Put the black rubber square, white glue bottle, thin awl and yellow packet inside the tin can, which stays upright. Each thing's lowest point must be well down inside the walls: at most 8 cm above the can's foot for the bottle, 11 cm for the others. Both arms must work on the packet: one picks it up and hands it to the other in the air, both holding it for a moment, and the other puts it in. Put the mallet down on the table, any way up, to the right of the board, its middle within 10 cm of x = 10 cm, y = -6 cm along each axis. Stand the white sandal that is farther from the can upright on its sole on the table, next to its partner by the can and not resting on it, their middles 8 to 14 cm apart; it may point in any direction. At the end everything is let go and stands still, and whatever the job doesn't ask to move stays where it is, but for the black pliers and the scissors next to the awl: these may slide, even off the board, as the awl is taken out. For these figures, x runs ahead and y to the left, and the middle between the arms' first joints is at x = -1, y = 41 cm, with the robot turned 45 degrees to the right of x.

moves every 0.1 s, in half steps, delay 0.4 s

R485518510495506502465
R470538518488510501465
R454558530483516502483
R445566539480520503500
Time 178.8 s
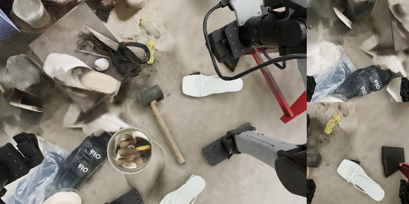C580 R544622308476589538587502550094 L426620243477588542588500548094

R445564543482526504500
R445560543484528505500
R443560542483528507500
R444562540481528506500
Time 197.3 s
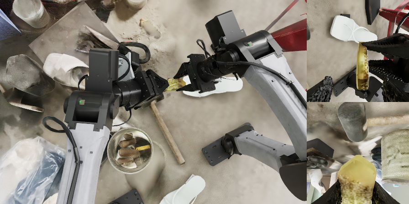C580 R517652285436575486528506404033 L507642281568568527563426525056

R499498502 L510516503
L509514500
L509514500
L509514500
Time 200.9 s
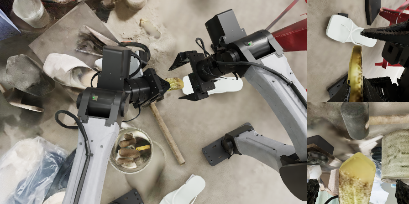C580 R517651285435575486531510405089 L512644283568568526562427527012

R525506488510466490500 L468458424509520516490
R527510492514466487500 L473464411514524525490
R529510497518462483500 L468468399517528536490
R530514496521460482500 L465472397517530543490
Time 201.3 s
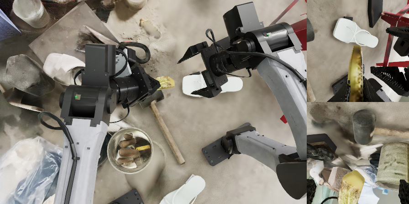C580 R524648289436576491541524412093 L504640282566570527564429529012

R527516496522460480500 L464480394517532548490
R527518496523458478500 L464486394516532550490
R524516497526458478500 L466490395514532551490
R525514500526456478500 L462494393514532551490
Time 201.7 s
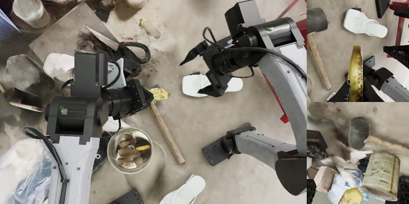C580 R527648289442581490557532425093 L499636272560577524574436521012

R522514498528456478500 L459502394511532551490
R522512501529456479500 L458508393508530552490
R522510501529454479500 L458514393506530553490
R521510502532454479500 L455518398504528552490
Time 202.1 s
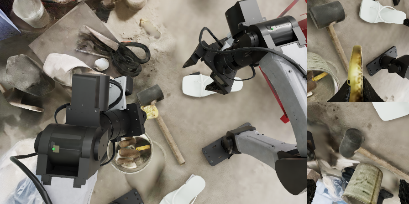C580 R531650290451587493573536443093 L495633259545586524588453506012

R521510502531454480500 L459532412499526545490
R520512504532454483500 L461546425494524540490
R522516505529454484500 L470570445484522530490
R520520504527454483500 L480588462475522521490
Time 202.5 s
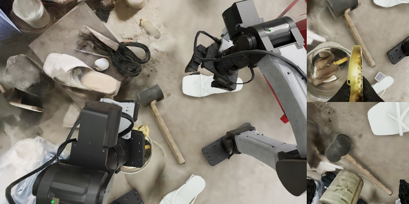C580 R535652291461592496587535465093 L492631246528593525596474490012

R513516505518466487500 L486566475481516515490
R512516507518466487500 L494570486480516507490
R512516507517466489500 L500578496478516504490
R511516506516470491500 L499576497478516502490
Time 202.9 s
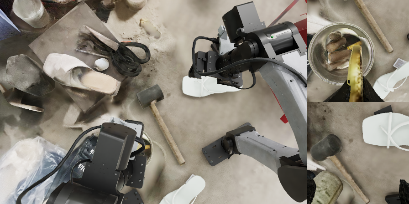C580 R538653291469595501595531490093 L489638236516597518597488481012

R511516506516468491500 L505582498475516500490
R512514507515468490500 L507576499478516495490
R511514508514470491500 L507574495478514495490
R512514507511472492500 L508568493480514496490
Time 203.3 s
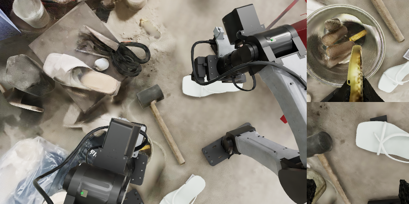C580 R541654291473596504596526509093 L488648234512599505597490477012

R511514506510476494500 L507556490482512495490
R509512505508480493500 L507550488485512494490
R509510505507484495500 L505544487485510494490
R508510507507488495500 L503538486487510495490
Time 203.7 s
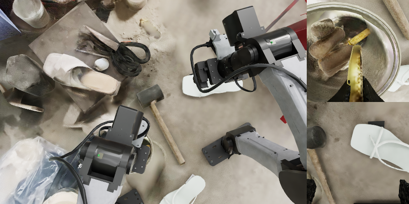C580 R542655292476597506594522526093 L488659235512599493596487474012

R509510505506490497500 L501534485487508495490
R509510505505492496500 L501534480486508497490
R511512506506484494500 L500526479488506496490
R515516506507474492500 L498520478490506497490
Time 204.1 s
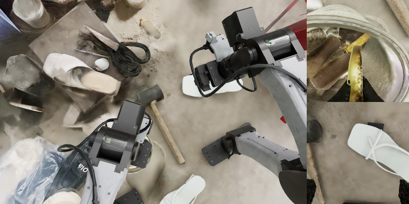C580 R543656292478597506591519537093 L489665236512598487595485471012

R515516506507472492500 L498514478490504497490
R513516505503480495500 L499514477490504497490
R507514504502490496500 L497514476490504497490
R505512503 L497514476490504497490
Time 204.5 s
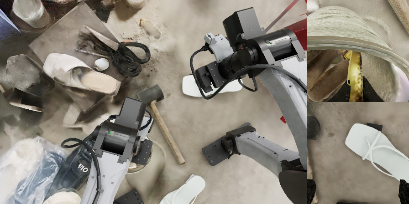C580 R544656292479598506588516544093 L490668236512598485594483470012

R504512502 L497510480492504498490
R504512502 L499504488
R501510503 L499500493
R501506503 L499500493
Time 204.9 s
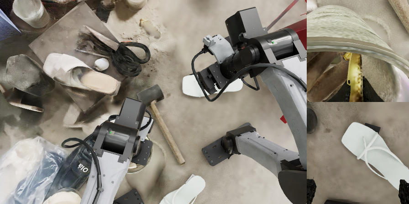C580 R545656292480598507583513554093 L490669236513598483594482470012

R500504504 L498500495
L498500495
L498500495
L498500495
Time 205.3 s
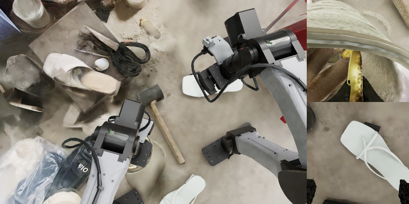C580 R545658292481598506583513554093 L490670234514597481593481469012

L498498495
hold
hold
hold
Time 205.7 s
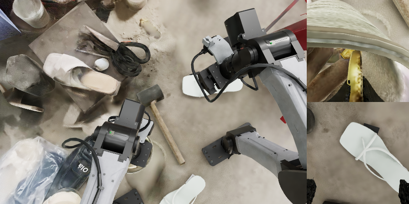C580 R545658293481598507583513554093 L490670234514597481593481469012

hold
hold
hold
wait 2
R507504499500484496500 L501498503502500501517
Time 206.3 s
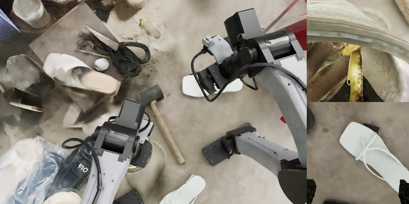C580 R545658293481598507583513554093 L490670233513597480593481469012

R514508499502468492500 L501496503502500501517
R521510500501452489500 L496478507509500500514
R523512499502442488500 L494458511516500500500
R522510498502440488500 L489430517528500499500
R520508497502442488500 L486406522537500499500
R517506493501450489500 L482410520536500501500
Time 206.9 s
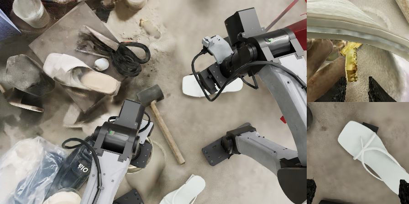C580 R547659293482598506580511558093 L490670233513597480593481469027

R517506493500454491500 L477418513532500504500
R516504491500458491500 L476430507528500506500
R515506490498462492500 L476434507528502506500
R513506489498466492500 L479440509527502505500
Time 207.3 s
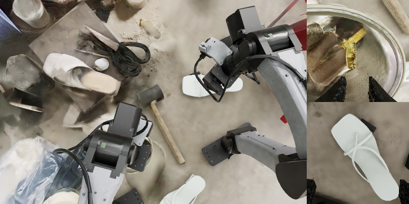C580 R549661295486599504564506576093 L489660235516598491593482468027

R510504490495474493500 L481456510522502505500
R516506488496466491500 L484472512515502506500
R519508490497456489500 L489482512512502507500
R522510489497450489500 L491484516512502504500
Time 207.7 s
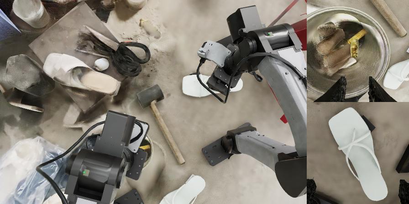C580 R551661295489599503551503586093 L487650235516599503593486466027

R522512489495448488500 L493486517512502504500
R519510490495454488500 L494486520512502504500
R519508490497456489500 L494486520514502503500
R519508490497456489500 L495488518512500502500
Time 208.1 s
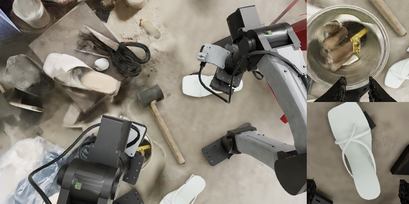C580 R553663296492600502538501593093 L486648234515599505593487466027

R518508492499458490500 L496492512508500502500
R513506493497468494500 L499494511506500501500
R509502496497480496500 L500494509507500499500
R505500496499488497500 L502498505
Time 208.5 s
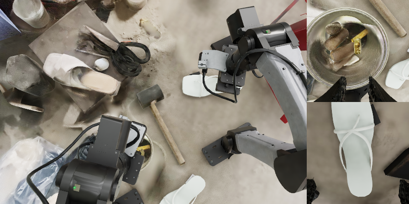C580 R555664295497600500518500598093 L486647235515599507593489465027

R503500495498490499500 L502500505
R501500494498492499500 L502502505
R501498494498492499500 L501504503
R501498494
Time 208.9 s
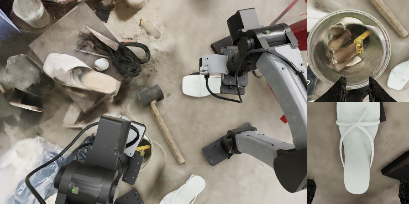C580 R557665295500600500506500600093 L485646235514599509593490465027

R501498494
R500498496 L501504498
R500498496 L499504497
R500498496 L499504497
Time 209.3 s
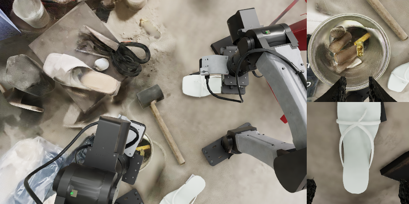C580 R557665295500600500504500600093 L485645236514598511593491465027

R500498496 L499504497
R500498496 L499504497
R500514496 L485496494499492502500
R500528496 L470488493503486504500
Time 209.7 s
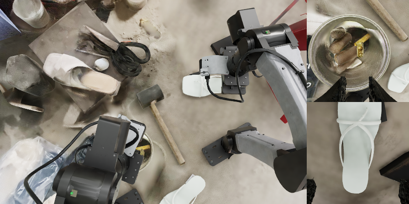C580 R557665295500600500502500600093 L485645236514598511593491465027

R502552496 L445476488509474505500
R501568507 L430466483513468505500
R497552519508502502500 L446470482509474505500
R495554527512502504500 L445470480506474506500
R495562531512502502500 L438466480506472506500
R496554525510502503500 L449468484507476504500
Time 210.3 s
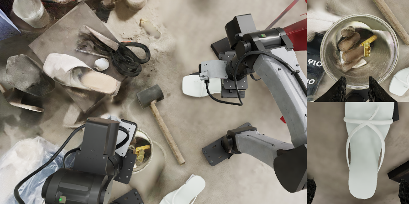C580 R558670292501600495502505600093 L480644237512598516596492474027

R495558527510502503500 L446460482513476505500
R495562531512502504500 L442458480515474506500
R495552527510502503500 L452464483513478505500
R495532527510502503500 L451460485513478505500
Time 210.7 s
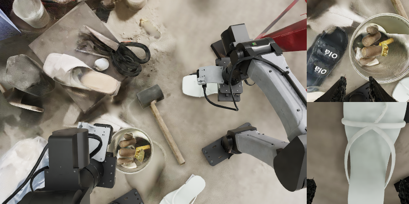C580 R559680291502600494502506600093 L469640235506597523600496491027

R495512527512502504500 L445458484513476505500
R495506522510502503500 L454464489510478503500
R496506516505502503500 L458464489512480504500
R497506514 L465466490511484501500
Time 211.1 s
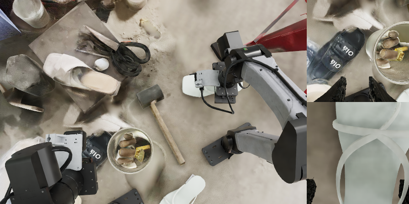C580 R559688291502600495502505600093 L459636233499595530600499506027

R497504510 L458462489512480502500
R498502508 L478468495511488501500
R498502504 L487474500510494499500
L488476501508494498500
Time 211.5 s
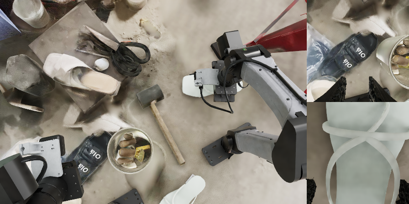C580 R558688293501600498502502600093 L450632231491594534598502521027

L484474500508492498500
L488474505508494498500
L490480506507496495500
L492484507506496494500
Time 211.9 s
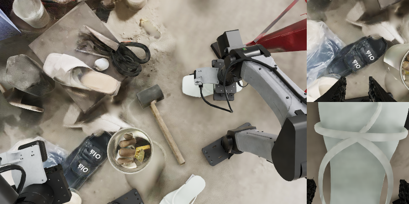C580 R558689295501600499503501600093 L444629229485592536595503531027

L492484507504496493500
L493484508503498495500
L495486509503500495500
L501490507503502495500
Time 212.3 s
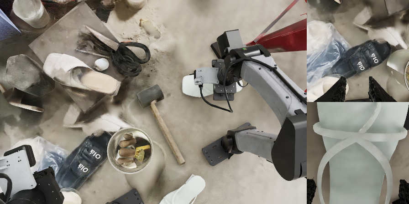C580 R558689295501600499503501600093 L440627228481591538593504537027

L505492507504502493500
L507492508504502493500
L507492508503502495500
L507492508503502495500
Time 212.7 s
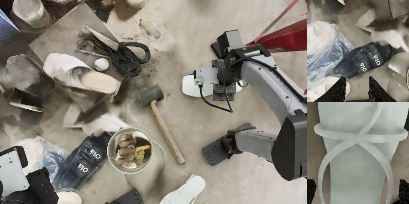C580 R558689295500600499503501600093 L438625228480591538592504539027

L507494508503502495500
L506498506
L504500505
hold
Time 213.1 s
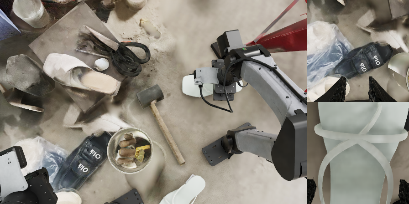C580 R558689295500600499503501600093 L438625228481590538592503539027

hold
hold
hold
R501498498500500500460
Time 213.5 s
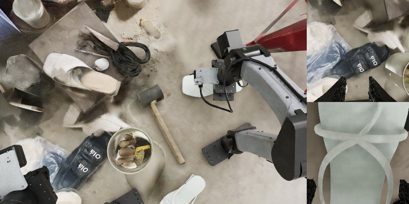C580 R558689295500600499503501600093 L439625229483590539592501539027

R501498498500500500460
R501498498500500500460
R501498498500500500460
R501498498500500500460
R499498497500500500460
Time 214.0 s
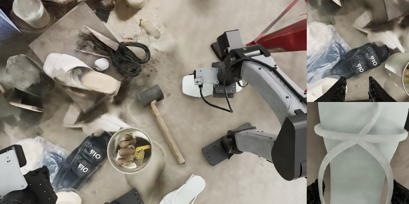C580 R558689295500600499503501600069 L439624229483590539592500539027

R499470497
R499442497
R490402490501496503490
R475366491504494505490
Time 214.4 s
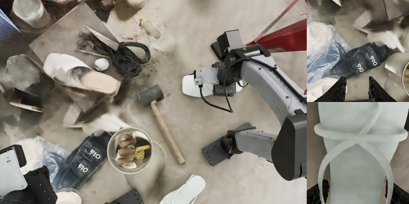C580 R558689295500600499503501600065 L439624229483590539592500539027

R452356474506490510490
R433366448500486513490
R421380423494484515490
R418384415493486517490
R419390411496488516490
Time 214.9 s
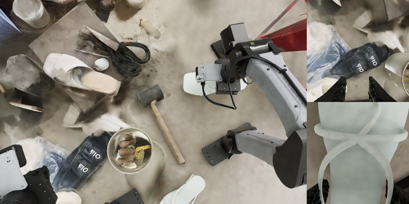C580 R557677295499600500502500600065 L439624229483590539592500539027

R421398407496488516490
R432420407496490512490
R443436412497492510490
R451448419498496508490
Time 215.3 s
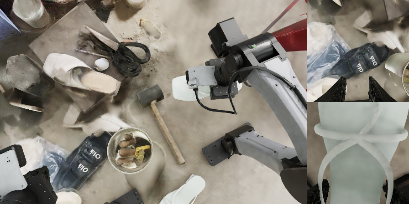C580 R544661286493600499490500599065 L439624229483590539592500539027

R454454421501496507490
R453458422504496509490
R454462421504496509490
R467466448504500509490
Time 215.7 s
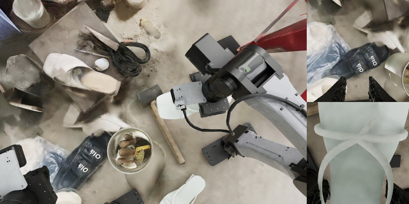C580 R533651273490599495479502598065 L439624229483590539592500539027

R470468450506502510490
R470472443506498510490
R464474424506492510490
R470474450507498513490
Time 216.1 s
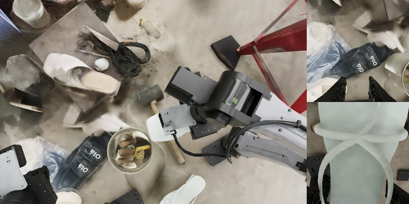C580 R526649259491599493470504595065 L439624229483590539592500539027

R471476453507500513490
R469480447509500514490
R464482428508492515490
R464482449507498517490
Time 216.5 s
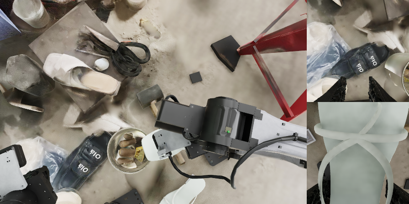C580 R523649247493599491463505593065 L439624229483590539592500539027

R461488450505500516490
R460492440505498516490
R459496421505492516490
R461492442502498517490
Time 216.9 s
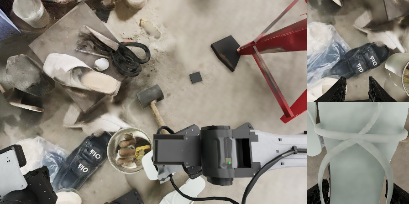C580 R523649237495600492457505590065 L439624229483590539592500539027

R469494444501500519490
R476496435502498517490
R484502421503492515490
R496510418502492513490
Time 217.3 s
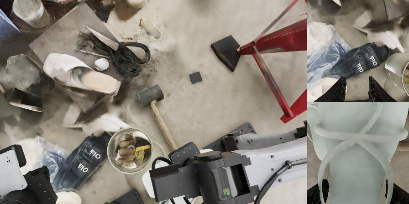C580 R522650227497600493452505587065 L439624229483590539592500539027

R503514422502496513490
R514518423503496511490
R502510446503500511490
R502512446501500512490
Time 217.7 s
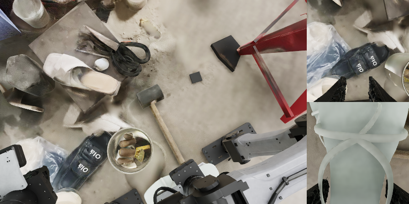C580 R524652217497600494446503584065 L439624229483590539592500539027

R509514441501500512490
R524520426501494510490
R513514439501496510490
R512516440500498509490
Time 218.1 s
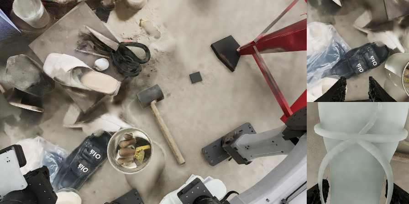C580 R529655207500600497441502581065 L439624229483590539592500539027

R516516436500498509490
R528520422501494507490
R516514436498496508490
R514520437495498509490
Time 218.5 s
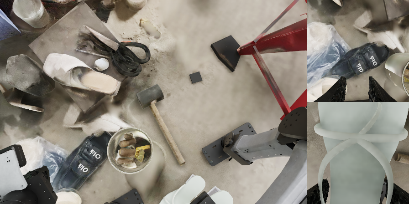C580 R535659198501600499437501578065 L439624229483590539592500539027

R514526432493498510490
R516528436493496508490
R511548447493498508490
R503562456493500508490
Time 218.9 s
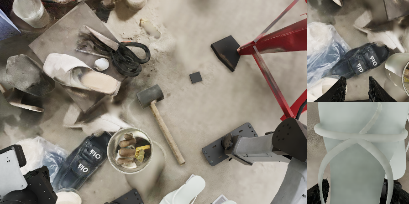C580 R541663191503600504433499575065 L439624229483590539592500539027

R498572465492500507490
R492568464491500509490
R488556464488500509490
R489532462485500510490
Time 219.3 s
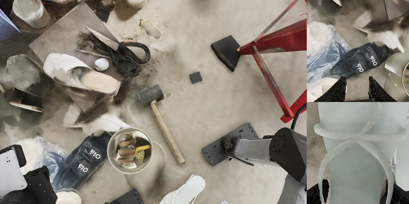C580 R545670186503600505432498573065 L439624229483590539592500539027

R489528465488500509490
R490524467488498509490
R493526471491498509490
R494524474492498507490
